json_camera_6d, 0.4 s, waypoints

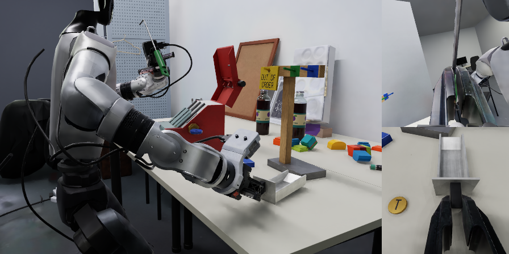R 127 121 582, 66 37 65, 65 15 -75, 12. L -99 -216 843, 3 -35 -94, -94 30 -14, 3. Camera 259, -1 -98 -19
{"right": {"position": [0.127, 0.121, 0.582], "rotation": [0.371, -0.918, 0.143, 0.650, 0.146, -0.746], "gripper": 0.012}, "left": {"position": [-0.099, -0.216, 0.843], "rotation": [-0.332, -0.889, 0.316, -0.943, 0.301, -0.143], "gripper": 0.003}}

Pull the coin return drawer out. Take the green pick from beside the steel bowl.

{"right": {"position": [0.126, 0.123, 0.580], "rotation": [0.384, -0.911, 0.149, 0.640, 0.146, -0.755], "gripper": 0.000}, "left": {"position": [-0.102, -0.220, 0.841], "rotation": [-0.338, -0.882, 0.327, -0.941, 0.312, -0.131], "gripper": 0.000}}
